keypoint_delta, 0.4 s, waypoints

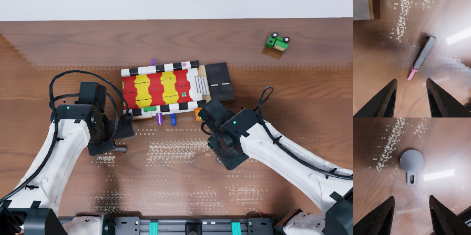R 123 724 157, 2 100 0, 58 -1 -81, 46. L -232 707 198, -11 99 9, 31 12 -94, 41. Camera 794, -2 93 35, 100 2 0

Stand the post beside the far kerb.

R503498496500499495492499500 L512507507481496481507504496
